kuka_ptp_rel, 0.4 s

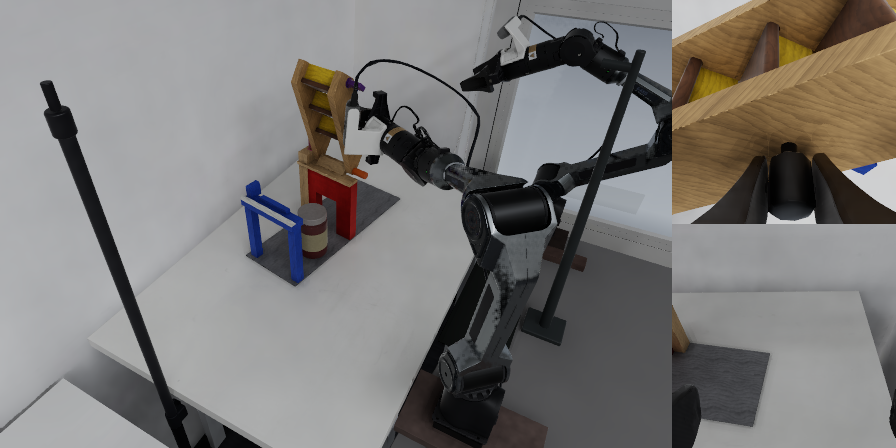R joints 0 39 -56 0 50 1, 220 -290 348, 88 -1 -48, -1 -100 0, 88. L joints -47 87 -62 -37 -23 -53, 376 -17 332, 84 -54 -5, -1 -11 99, 19. Camera -27 787 775, 38 -68 -63, -87 -49 0

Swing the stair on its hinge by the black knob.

L: PTP_REL {A1 -0.19, A2 0.18, A3 -0.08, A4 -0.38, A5 -0.39, A6 0.28}
L: GRIP(15.4)
